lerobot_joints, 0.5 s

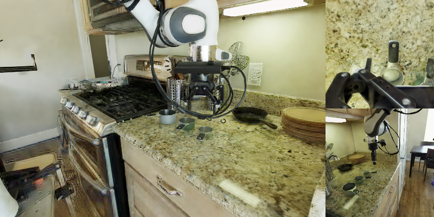R joints -5 19 3 -111 -3 131 -35, 613 -32 123, -1 -3 -100, -57 82 -2, 82. Camera 216 -484 341, 46 83 -32, 87 -49 -4
{"j1.pos": -5.4, "j2.pos": 19.4, "j3.pos": 3.1, "j4.pos": -111.5, "j5.pos": -3.2, "j6.pos": 130.9, "j7.pos": -35.1, "grip.pos": 93}

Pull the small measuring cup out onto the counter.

{"j1.pos": -5.8, "j2.pos": 19.3, "j3.pos": 3.6, "j4.pos": -110.6, "j5.pos": -2.3, "j6.pos": 129.4, "j7.pos": -35.6, "grip.pos": 100}
